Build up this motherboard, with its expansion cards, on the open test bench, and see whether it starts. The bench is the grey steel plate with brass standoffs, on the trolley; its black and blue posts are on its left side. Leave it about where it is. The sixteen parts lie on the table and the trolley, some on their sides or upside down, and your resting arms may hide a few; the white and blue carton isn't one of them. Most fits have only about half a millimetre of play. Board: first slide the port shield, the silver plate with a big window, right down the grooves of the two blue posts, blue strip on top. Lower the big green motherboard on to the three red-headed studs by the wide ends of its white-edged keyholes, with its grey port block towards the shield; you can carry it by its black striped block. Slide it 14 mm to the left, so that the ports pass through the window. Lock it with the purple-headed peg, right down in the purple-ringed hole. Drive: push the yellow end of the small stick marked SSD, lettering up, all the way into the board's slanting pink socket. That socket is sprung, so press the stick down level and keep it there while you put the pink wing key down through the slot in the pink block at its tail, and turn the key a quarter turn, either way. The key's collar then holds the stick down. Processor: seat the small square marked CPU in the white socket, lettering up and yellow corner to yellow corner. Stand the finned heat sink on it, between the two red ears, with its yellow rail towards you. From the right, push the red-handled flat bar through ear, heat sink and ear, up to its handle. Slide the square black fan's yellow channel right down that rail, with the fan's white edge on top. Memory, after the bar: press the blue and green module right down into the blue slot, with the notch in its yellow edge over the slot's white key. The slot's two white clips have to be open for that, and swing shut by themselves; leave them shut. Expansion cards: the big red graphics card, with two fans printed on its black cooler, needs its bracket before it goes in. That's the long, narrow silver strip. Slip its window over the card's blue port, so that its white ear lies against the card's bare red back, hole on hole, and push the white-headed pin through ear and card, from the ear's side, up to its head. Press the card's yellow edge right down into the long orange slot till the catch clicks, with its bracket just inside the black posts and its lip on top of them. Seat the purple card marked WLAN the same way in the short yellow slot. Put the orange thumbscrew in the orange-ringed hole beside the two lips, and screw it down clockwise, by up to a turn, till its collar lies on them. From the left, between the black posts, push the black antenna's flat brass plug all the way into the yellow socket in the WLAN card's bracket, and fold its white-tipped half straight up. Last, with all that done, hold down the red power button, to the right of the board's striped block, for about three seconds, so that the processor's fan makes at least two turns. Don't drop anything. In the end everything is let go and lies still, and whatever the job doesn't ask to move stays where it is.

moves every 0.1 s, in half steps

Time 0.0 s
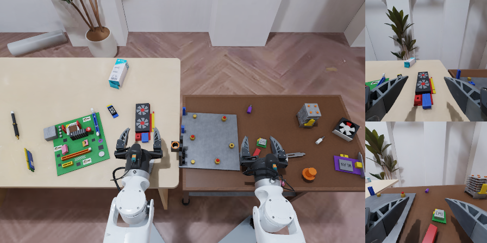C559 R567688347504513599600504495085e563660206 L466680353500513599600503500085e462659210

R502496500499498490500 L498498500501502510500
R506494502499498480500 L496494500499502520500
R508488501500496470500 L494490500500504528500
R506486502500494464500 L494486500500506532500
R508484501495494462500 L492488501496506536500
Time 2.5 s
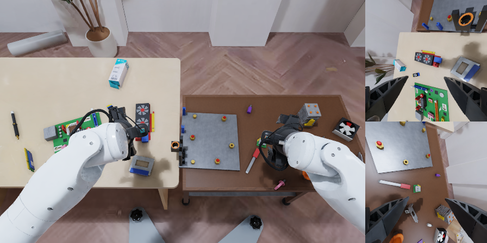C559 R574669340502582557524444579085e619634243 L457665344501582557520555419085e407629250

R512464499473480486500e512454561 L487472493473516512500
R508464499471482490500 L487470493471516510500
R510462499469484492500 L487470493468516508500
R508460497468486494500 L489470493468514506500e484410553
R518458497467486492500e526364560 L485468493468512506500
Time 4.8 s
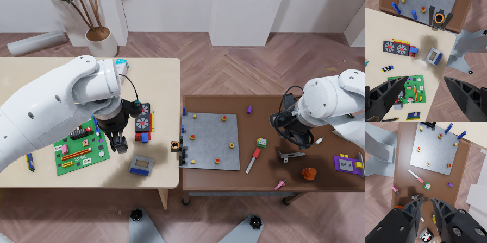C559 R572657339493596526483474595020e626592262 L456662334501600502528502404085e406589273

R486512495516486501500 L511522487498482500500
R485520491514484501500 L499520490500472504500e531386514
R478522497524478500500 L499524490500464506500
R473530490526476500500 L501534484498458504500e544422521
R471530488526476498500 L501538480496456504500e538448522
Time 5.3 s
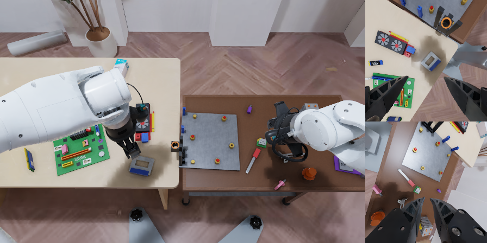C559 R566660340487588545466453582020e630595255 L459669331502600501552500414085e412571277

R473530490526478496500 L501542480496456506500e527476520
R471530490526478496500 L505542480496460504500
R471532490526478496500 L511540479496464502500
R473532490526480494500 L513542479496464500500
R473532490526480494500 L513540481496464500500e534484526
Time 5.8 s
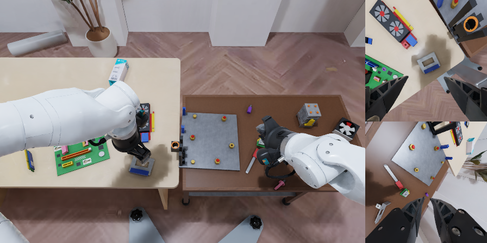C559 R559665341480573565450435557020e631598251 L462679327500600499580499440085e417571281

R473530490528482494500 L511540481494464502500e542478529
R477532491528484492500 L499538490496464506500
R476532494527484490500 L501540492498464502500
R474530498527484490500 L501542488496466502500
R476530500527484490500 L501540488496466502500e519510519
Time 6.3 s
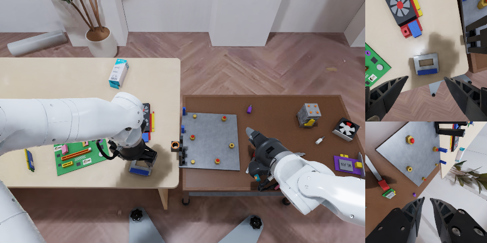C559 R553668343475553581437427528020e630603251 L464689325500600496595499469085e423570287

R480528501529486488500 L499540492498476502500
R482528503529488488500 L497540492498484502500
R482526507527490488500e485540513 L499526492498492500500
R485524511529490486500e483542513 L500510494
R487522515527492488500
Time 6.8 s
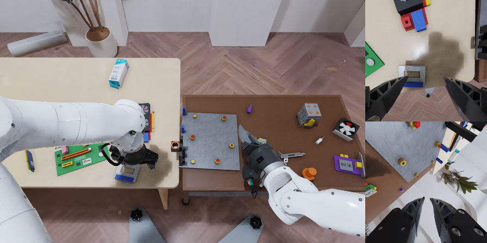C559 R549671347471530591427431499020e626611256 L463694324499600496598500479085e426572290

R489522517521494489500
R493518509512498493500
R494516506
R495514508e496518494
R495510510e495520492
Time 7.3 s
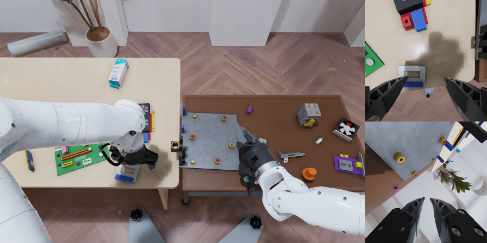C559 R547673351471523593425435493020e623615259 L463695324499600495598500479085e426572290

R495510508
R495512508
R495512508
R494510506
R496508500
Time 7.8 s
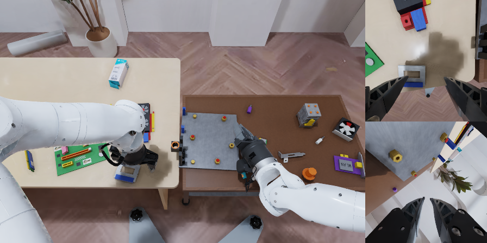C559 R547674353471523593425435493020e622617260 L463695324499600495598500479085e426572290

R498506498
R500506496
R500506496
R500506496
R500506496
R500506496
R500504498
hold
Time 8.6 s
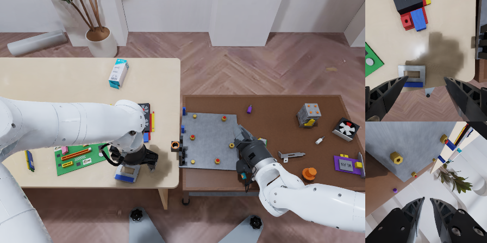C559 R546675353471524593425434493020e622617259 L463695324499600495598500479085e425572289

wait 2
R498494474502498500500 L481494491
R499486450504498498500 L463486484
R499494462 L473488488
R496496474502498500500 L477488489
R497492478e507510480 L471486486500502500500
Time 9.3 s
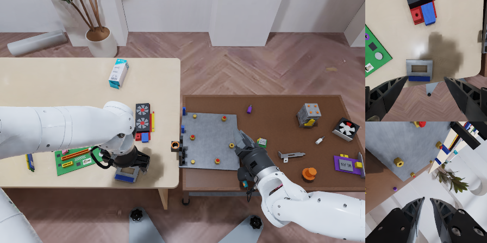C559 R546673346469522593424436490020e624617257 L456692321499600495598500479085e420571285

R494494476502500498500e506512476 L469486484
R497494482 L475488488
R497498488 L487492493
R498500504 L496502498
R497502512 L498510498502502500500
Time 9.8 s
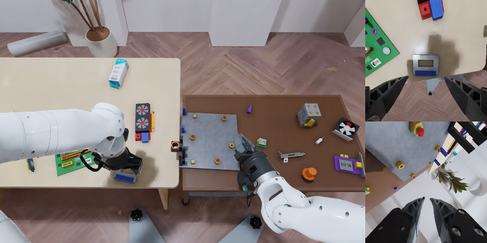C559 R545672344470522593424436490020e624618254 L452691319499600496598500478085e416570281

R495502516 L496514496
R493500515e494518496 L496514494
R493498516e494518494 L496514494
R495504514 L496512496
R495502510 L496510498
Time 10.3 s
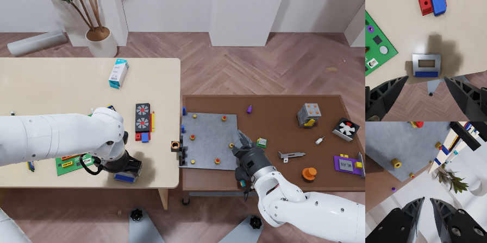C559 R544673347470521593424436490020e623621254 L451694318499600496597500478085e416572281

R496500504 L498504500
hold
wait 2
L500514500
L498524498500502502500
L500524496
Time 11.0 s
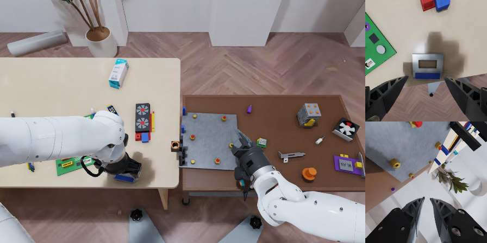C559 R543673347470521593424436490020e623621254 L451698318498600496597501477085e417573283

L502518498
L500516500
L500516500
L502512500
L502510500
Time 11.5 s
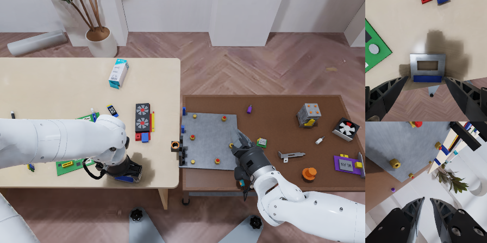C559 R543673347470521593424436490020e623621255 L451701318498600496597501477085e418575284

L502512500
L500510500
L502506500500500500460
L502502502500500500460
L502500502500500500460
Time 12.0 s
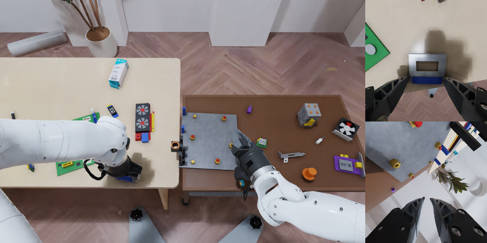C559 R543673347470521593424436490020e623621255 L451703318498600496597501477075e418576285

L500500500500500500460
L500500500500500500460
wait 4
L500478500
L500458500
L513434511503492492490
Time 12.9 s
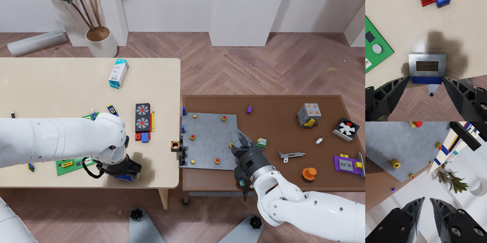C559 R543673347470521593424436490020e623621255 L451698318499600495598500478075e417574283

L523424516505484484490
L544420535505480480490
L561420546503480480490
L572422559505482482490
L574428561503484484490e519486513
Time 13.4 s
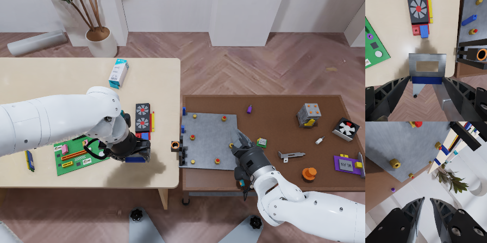C559 R543673347470521593424436490020e623621255 L465679327517599498598483496075e416567279

L568444554503488488490e521492517
L557458544501490490490
L553464537499490492490
L532476526502494496490
L534478526502496494490e509504509
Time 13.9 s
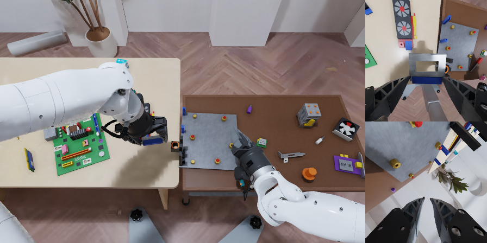C559 R543673347470521593424436490020e623621255 L478669336525597500597475504075e421566283

L544472531499492492490e513508515
L557464538499490490490
L536478524500494494490
L544480523499492488490
L554476528499492490490
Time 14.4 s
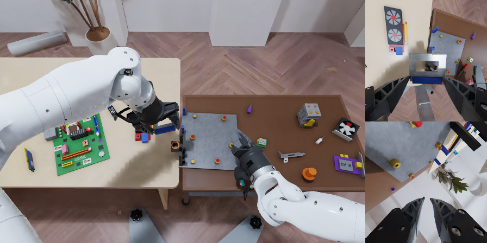C559 R543673347470521593424436490020e623621255 L489662343529596502595471510075e419581286

L566472534497488484490
L546484521497492488490
L545486519497492488490
L552482529497490488490
L566478532497490486490
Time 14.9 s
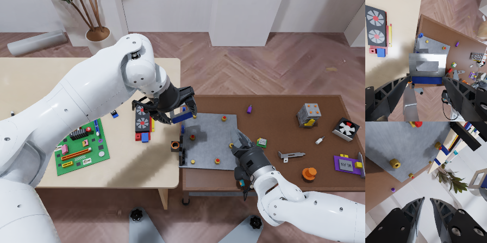C559 R543673347470521593424436490020e623621255 L502657351539592503590461518075e424598291

L542486521497492492490
L543490519497492490490
L558490524497488484490
L570490525497486482490
L541494515497490490490e529532508
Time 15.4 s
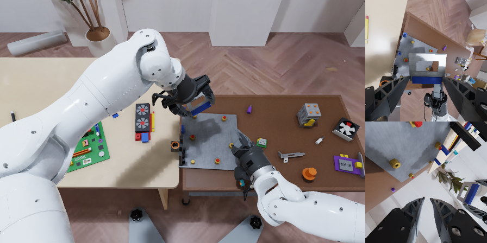C559 R543673347470521593424436490020e623621255 L515654356548588505584453528075e432603295

L543506509495488488490e526548502
L561516508493482478490
L554516504493486480490
L544528497493486482490e519558489
L550538493490482477490e521578479
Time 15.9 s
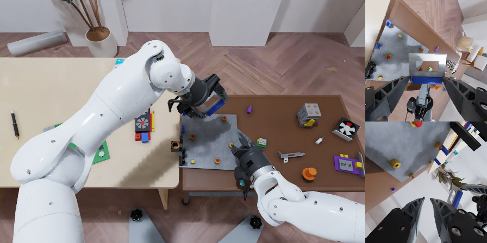C559 R543673347470521593424436490020e623621255 L528659358561579508570442542075e437615294

L543538483489488481490
L533536484491490485490
L533532490493488482490
L529540484493490484490e520562471
L517522489495496492490e522554476
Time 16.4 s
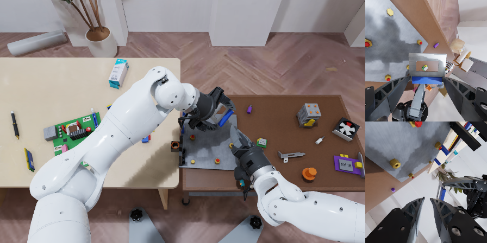C559 R543673347470521593424436490020e623621255 L536668355570571509557437552075e440628289

L519516489495496490490
L518512497497494490490
L516520493495496492490
L510510495e517526487
L506508498498498496490e519526487
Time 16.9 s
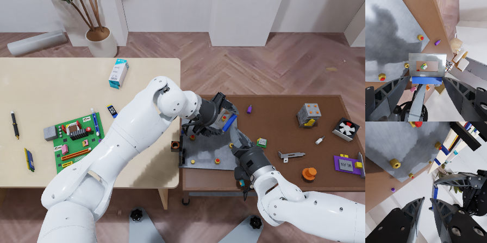C559 R543673347470521593424436490020e623621255 L539671353574567510552435555075e443634285

L512506497498496494490
L510510497498496496490
L510510497498498496490
L510510497498498494490
L506508500e515518489
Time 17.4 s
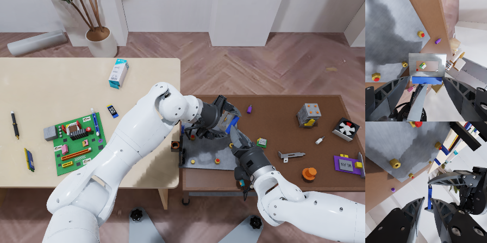C559 R543673347470521593424436490020e623621255 L542674353576564510548434558075e445637283

L502504500e513516491
L504498500
hold
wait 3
R497502510
R493504522
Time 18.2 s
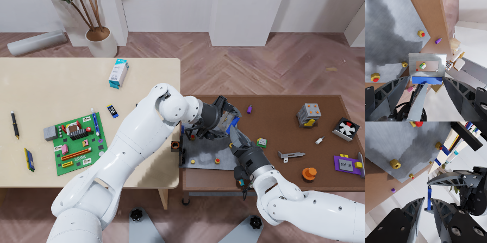C559 R543674349470522593424436490020e622622255 L542674353577563510547434558075e447639282

R493500518
R495498518504500500500
R495500518
R495500518
R497498512e494512496
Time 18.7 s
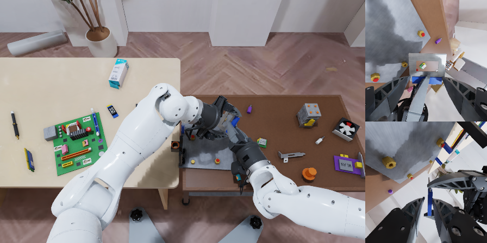C559 R542674353470521593423437489020e620623257 L542674353577563510547434558075e447639282

R497498512e496514494
R499506508
R497508508
R495506510
R496504504500502498480
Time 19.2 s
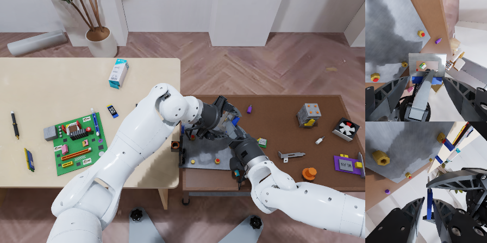C559 R541674356470520593423437489014e619625258 L542674353577563510547434558075e447639282

R498502500500502500480
R498500498500500500492
R500500500500500500493
R500500500500500500493
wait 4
L500500500500500500514
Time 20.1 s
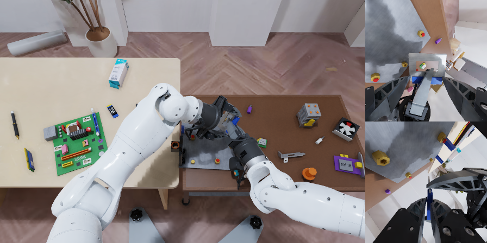C559 R541675356471521593423437490008e619626258 L542674353577564510547434558075e446639282

L500500500500500500510
L484486499500500500508
L468474496
L452464495e473508482
L445464490504498502500e470512474
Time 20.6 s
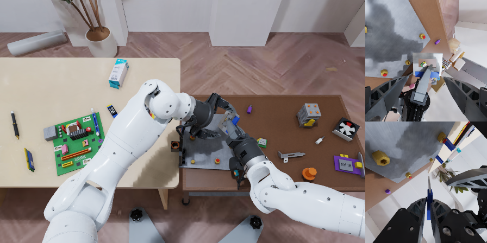C559 R541675356471521593423437490008e619626258 L536670352576564510548434558083e443639281

R492500503496500496493 L439470484
R484500505489500493493 L434478478504498502500
R475490510489498493493 L434482478
R471484514489498489493 L434486476504498502500
R467484516485498487493 L432492474e459510455
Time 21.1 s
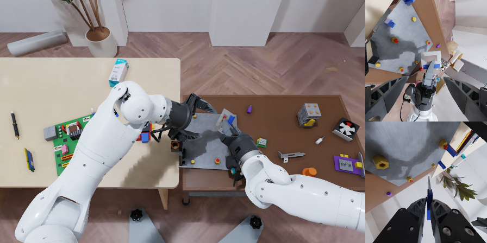C559 R537676357473534590418443497008e617624262 L518663347575565514547432557083e430639272

R461480519485498487493 L432496472504498502500e463510452
R475482514491500493493 L459498483
R471480514492498495493e483500521 L457504485
R467488516485498489493e476498530 L444504478502500500500
R457476523483498487493 L428508477504498502500
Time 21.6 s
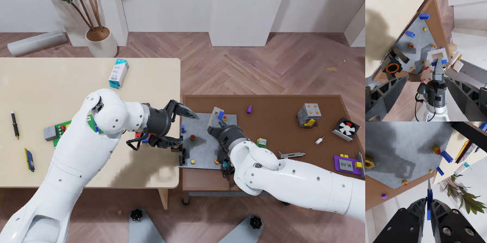C559 R529675360477549584412452504008e612623269 L504663342575564517547431555083e422639263

R475480518491500493493 L459506483
R471478520491498493493 L459510483502498502500e484504467
R465486520481498485493 L447512480e479502457
R458472525485498487493 L441518480502498502500
R458474527485498489493 L441520480
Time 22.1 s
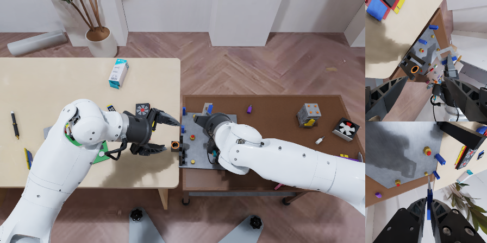C559 R521672363481563575408463509008e603619279 L491666338574565519547430554083e415638253

R457482523479496485493 L438524478504498502500
R462476525483496487493 L443524482
R458476527481496487493 L447524480e489500459
R452484527475496484493 L445524480502498502500e491502458
R450482529473494482493 L465518488
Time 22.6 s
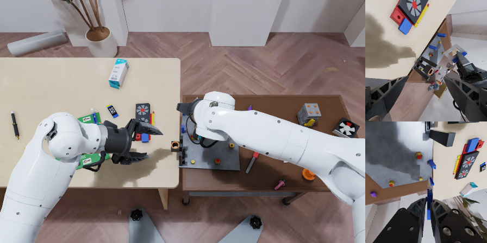C559 R510670368489581558403479511008e586614290 L477671333573565522547429553083e410636244

R454488527471494482493 L485510493
R464496524471496484493
R469502520471494484493
R481512515471494484493
R489516513475496488493
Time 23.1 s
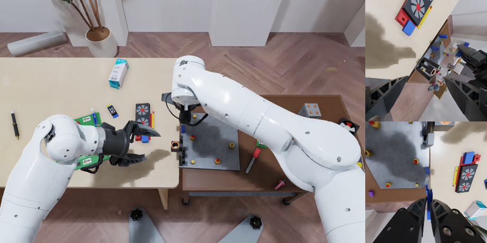C559 R502673371499595532400497507008e563607296 L476672333572565523547429553083e410636243

R495510508485500493493
R498508506494500496493 Le510512499
R500510504 Le510512499
R502512504
R502514500
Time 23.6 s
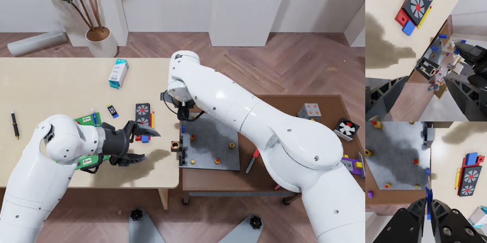C559 R502675372501596528400500507008e556606296 L476671333573565523547429553083e411637242

R500518498498500498493e490494501
R500522498e488494499
R504506504
R502498504
R500496504
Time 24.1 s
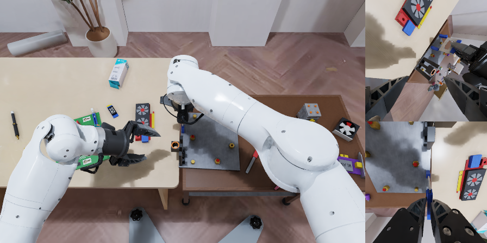C559 R502679371502596527400500507008e554606296 L476671333573565523547429553083e411637242

R500496504
R500496504
R500496502
R500496502
hold
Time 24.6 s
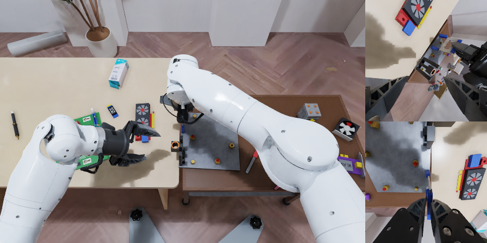C559 R501678372502596527400500507008e554606296 L476671333573565523547429553083e411638242

hold
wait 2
R502504502
R502506504
R502508502
R498508498
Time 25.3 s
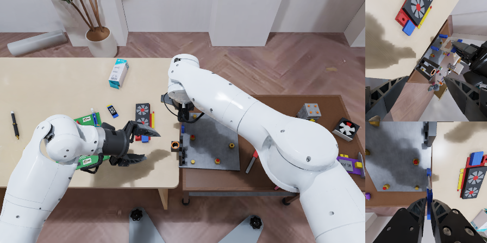C559 R502679373502596527400500507008e554606296 L476671333573565523547429553083e411638242

R498510496
R498512496
R498514496
R498516494
R497514492
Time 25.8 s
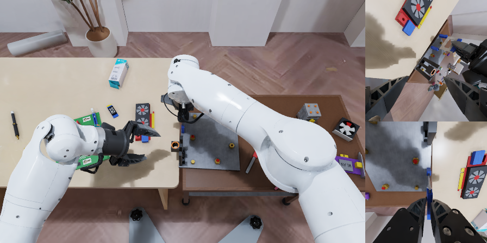C559 R502680373502596528400500507008e553606295 L476671333573565523547429553083e411638242

R498510494
R498508494
R498508494
R498508494
R500506494
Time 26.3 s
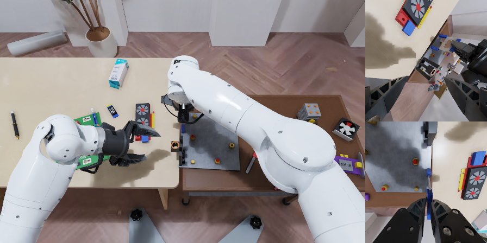C559 R502680373502596527400500507008e553606295 L476671333573565523547429553083e411638242

R500504496
R500504498
hold
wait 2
R500508500
R500516498
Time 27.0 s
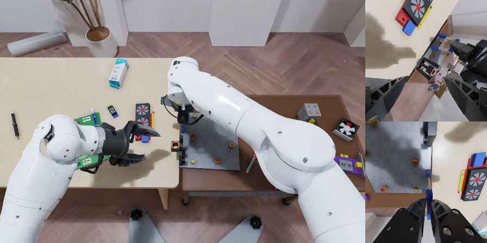C559 R502681372502596527400500507008e553607295 L476671333573565523547429553083e411638242

R500522500
R500520500
R500520500
R500520500
R500512500
